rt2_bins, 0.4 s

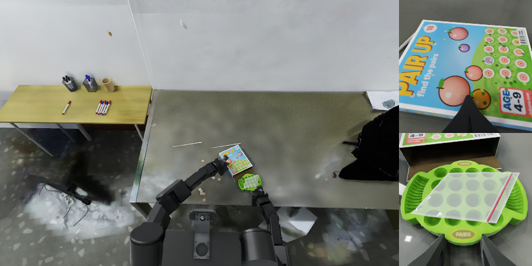R 373 -307 15, 80 26 -53, 31 -95 -1, 35. L 539 -148 47, 50 -69 -52, -81 -59 1, 0. Camera -82 -12 1330, 56 4 -83, 4 -100 -2

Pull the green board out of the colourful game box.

0 127 127 128 128 128 128 180 128 128 128 128 128 128 255
